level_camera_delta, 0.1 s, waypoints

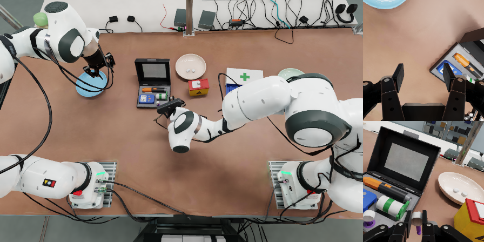R -76 840 419, -16 44 88, 93 -24 28, 20. L -397 709 498, 0 100 0, 79 0 61, 61. Camera 940, -3 95 32, 100 3 0

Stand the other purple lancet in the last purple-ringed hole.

R450517498505506528480 L500501500500500500499
